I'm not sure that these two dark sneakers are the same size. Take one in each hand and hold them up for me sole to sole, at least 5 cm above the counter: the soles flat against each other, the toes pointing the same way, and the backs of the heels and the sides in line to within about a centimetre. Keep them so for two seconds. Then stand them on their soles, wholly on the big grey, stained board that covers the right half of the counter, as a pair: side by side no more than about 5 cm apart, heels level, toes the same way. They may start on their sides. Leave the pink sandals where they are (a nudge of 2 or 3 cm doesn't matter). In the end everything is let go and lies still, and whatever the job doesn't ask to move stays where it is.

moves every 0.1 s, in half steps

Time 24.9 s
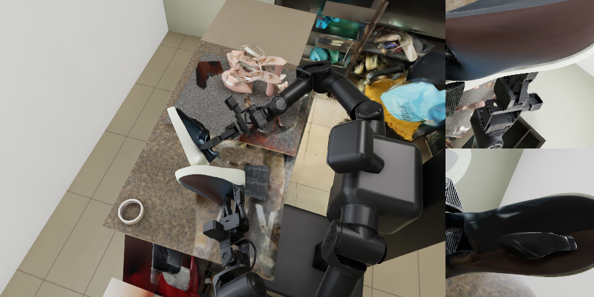C559 R477735387415509447484590541014e603724470 L505735351496517599578439513023e561753245

R518506512 L492494491502504506490
R518506512503498503490 L491494495502506506490
R524504509505494507490 L491492493504510509490
R529506512507494506490 L491492493502510510490e489480490
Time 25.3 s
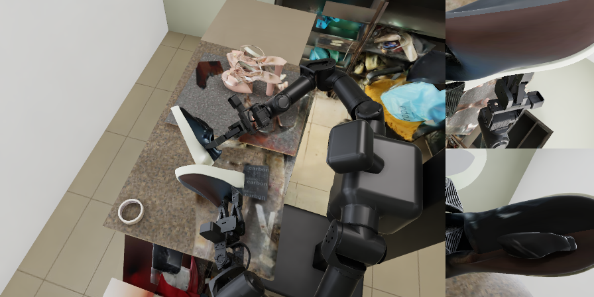C559 R481735388417507444478587544014e607722472 L504734349502516599582444507023e560751244

R529506516507496506490 L489494496502510510490e490476487
R530504513505494507490 L489494494502510510490
R517506510 L492494497502506506490
R516506511503498503490 L491492499501506508490
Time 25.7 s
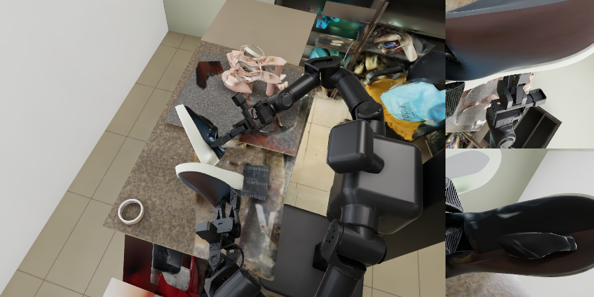C559 R486735390420506441472584546014e612721473 L503734348508516598586449502023e557747242

R524504509505494507490 L489494500502508510490
R529506512505494507490 L487492501502510510490
R528506514507496506490 L489494500502510510490
R529506512507494506490 L488492498503510512490
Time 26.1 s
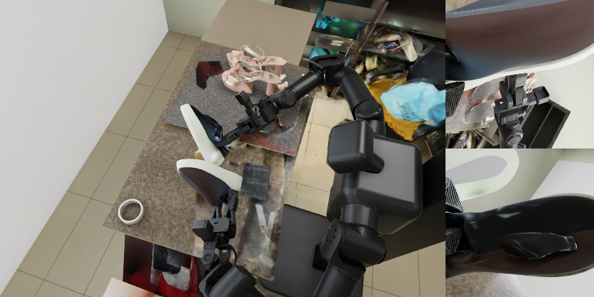C559 R492735391423504437464580549014e616719475 L502733347514516598590456494023e554745242

R527504512505494507490 L489494500503510512490
R525504513505494507490 L488494503502510510490
R529504512507494506490 L489494505502512510490
R529504512507494506490 L488494503501512513490
